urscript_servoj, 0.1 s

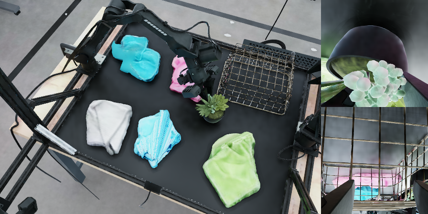R joints -106 98 63 -85 -40 50, 217 -407 131, -18 72 -67, -97 -23 2, 45. L joints 9 124 89 -22 22 -167, 14 -74 76, -30 -56 -77, 95 -24 -19, 24. Camera -595 -131 991, 47 20 -86, 39 -92 0
servoj([-1.8542, 1.7087, 1.1030, -1.4772, -0.6964, 0.8668]) # right
rq_move(111) # right
servoj([0.1521, 2.1588, 1.5527, -0.3817, 0.3793, -2.9214]) # left
rq_move(177) # left

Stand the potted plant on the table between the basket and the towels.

rq_move(107) # right
servoj([0.1540, 2.1654, 1.5387, -0.3526, 0.3834, -2.9219]) # left
rq_move(255) # left
